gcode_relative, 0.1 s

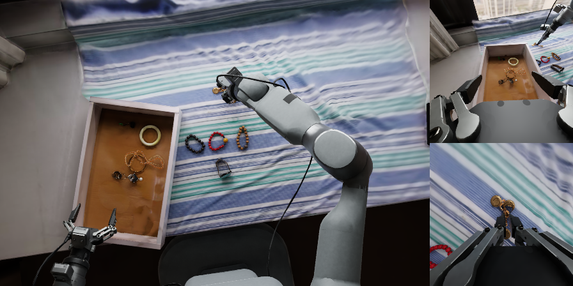R 629 -116 13, 23 18 -96, 63 -78 0, 11. L 298 326 243, 77 -23 -59, -27 -96 1, 100. Camera 337 -35 1328, 8 -1 -100, -15 -99 0

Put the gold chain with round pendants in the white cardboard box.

T1 G91 G1 X0.6 Y-1.3 Z11.9 A-0.2 B-0.1 C0.0 S0.0
